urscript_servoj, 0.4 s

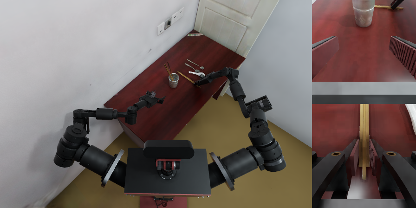R joints -52 62 87 -48 62 65 -46, 734 -272 19, 34 37 -86, 74 -67 0, 17. L joints 44 70 -24 -95 2 54 -74, 560 40 112, 67 -47 -58, -57 -82 1, 84. Camera -170 24 1293, 48 3 -88, 2 -100 -2
servoj([-0.9028, 1.0748, 1.5155, -0.8429, 1.0741, 1.1342, -0.7996]) # right
rq_move(205) # right
servoj([0.7616, 1.2203, -0.4157, -1.6647, 0.0287, 0.9458, -1.2892]) # left
rq_move(6) # left

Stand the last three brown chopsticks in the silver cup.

servoj([-0.8595, 1.0361, 1.4492, -0.9862, 0.9673, 1.2260, -0.6547]) # right
rq_move(255) # right
rq_move(0) # left
